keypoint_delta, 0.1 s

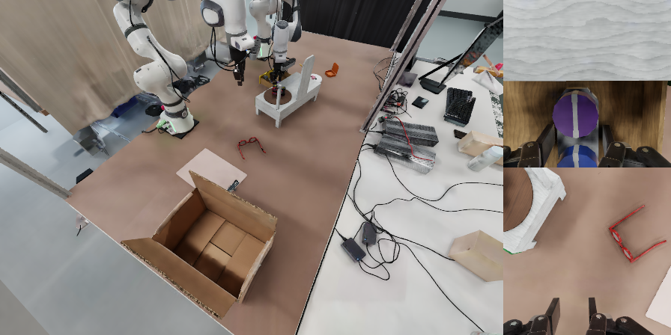R -62 547 913, 2 100 0, -20 1 -98, 34. L 164 788 1294, -1 100 0, -71 0 -70, 53. Camera 864, -1 81 58, 100 2 0

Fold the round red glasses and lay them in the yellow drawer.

R500550449476499504522502514 L501453503504501502497501496
